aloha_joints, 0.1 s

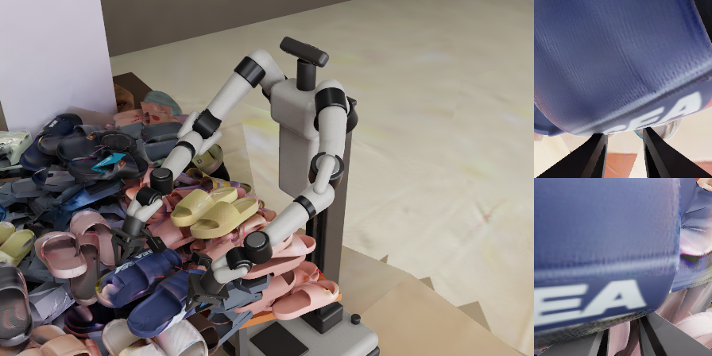R joints -52 -5 -36 -52 -55 15 -58, 734 18 253, 54 10 -84, 79 29 54, 21. L joints -57 35 -48 -49 -17 -26 -46, 670 261 225, 42 -32 -85, -82 27 -51, 28. Torso joints 689. Base. Camera 1252 1216 1382, -54 -62 -56, -75 66 0
[-0.996, 0.619, -0.833, -0.851, -0.305, -0.447, -0.809, 0.31, -0.913, -0.082, -0.634, -0.915, -0.962, 0.265, -1.004, 0.23, 0.689, 0.000, 0.000, 0.000]

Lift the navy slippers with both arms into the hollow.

[-0.997, 0.592, -0.831, -0.870, -0.292, -0.461, -0.801, 0.33, -0.904, -0.107, -0.646, -0.935, -0.953, 0.251, -0.997, 0.23, 0.689, 0.000, 0.000, -0.001]
